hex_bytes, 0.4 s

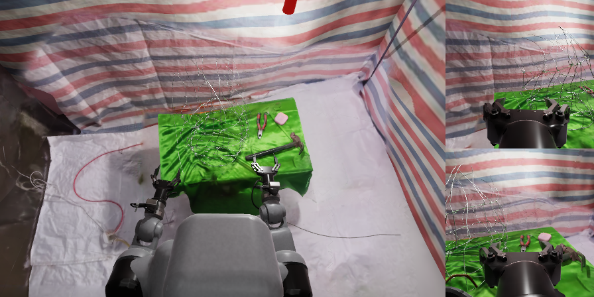R 199 1080 420, -1 29 96, 100 3 0, 88. L -242 1065 353, 14 27 95, 99 1 -14, 88. Camera 1264, 0 92 38, 100 0 0

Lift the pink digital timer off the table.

7C48E8A186EB7A4863000800800800800800800000
